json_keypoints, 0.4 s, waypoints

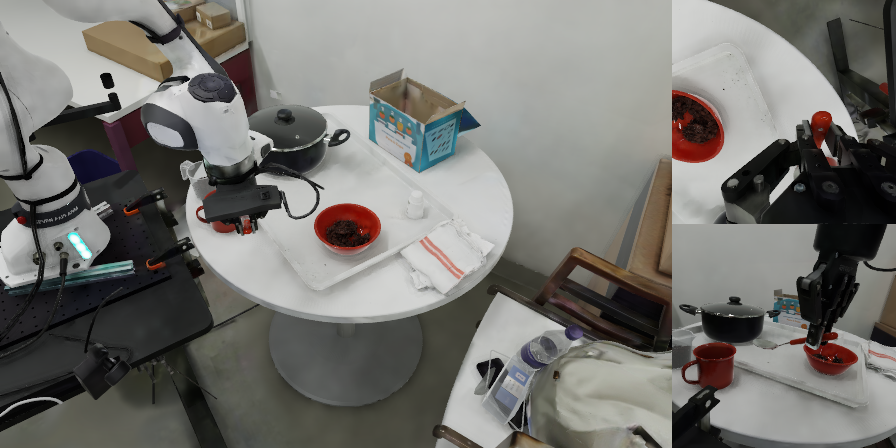R 320 -220 170, 7 8 -99, -95 31 -4, 17. Camera 105 -928 855, 38 62 -69, 85 -52 0
{"arm": {"points": [310.8, -230.0, 289.1, 337.1, -225.6, 170.6, 302.2, -214.2, 169.0]}}

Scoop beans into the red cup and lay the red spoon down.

{"arm": {"points": [307.6, -258.0, 201.0, 330.2, -218.7, 89.5, 311.2, -212.7, 89.5]}}
